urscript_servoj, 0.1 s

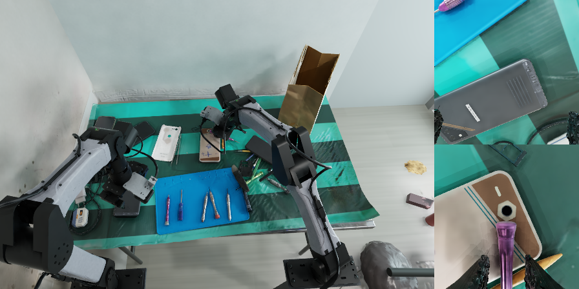R joints 26 144 125 -48 -9 -35, 508 -35 26, 28 31 -91, 87 -49 10, 29. L joints -14 89 69 -75 2 104, 235 247 108, -10 -2 -99, -88 47 8, 93. Camera -109 5 864, 56 -3 -83, -6 -100 0
servoj([0.4477, 2.5069, 2.1739, -0.8397, -0.1596, -0.6042]) # right
rq_move(176) # right
servoj([-0.2441, 1.5526, 1.2039, -1.3078, 0.0427, 1.8131]) # left
rq_move(2) # left

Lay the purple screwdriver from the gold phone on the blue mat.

servoj([0.4462, 2.5051, 2.1721, -0.8523, -0.1548, -0.6127]) # right
rq_move(174) # right
servoj([-0.0882, 1.4359, 1.1873, -1.3706, 0.0180, 1.8437]) # left
rq_move(1) # left
